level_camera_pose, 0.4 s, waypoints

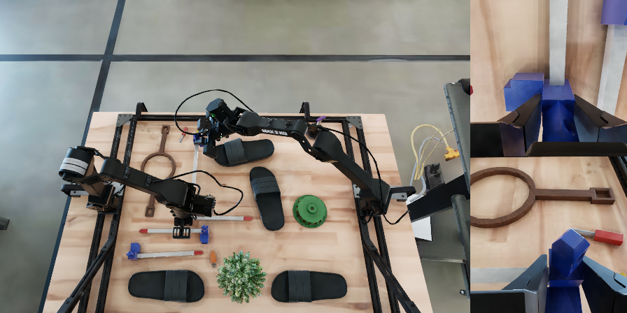R -141 988 537, -78 62 2, 2 0 100, 22. L -168 1021 254, -2 100 -1, 0 -1 -100, 22. Camera 1054, 0 90 43, 100 0 0
R465747384422562502502500600022 L458755313498600499500499400022

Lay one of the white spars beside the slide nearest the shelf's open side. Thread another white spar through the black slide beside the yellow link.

R496730384426566512516500599000 L458753313498600499500499400000
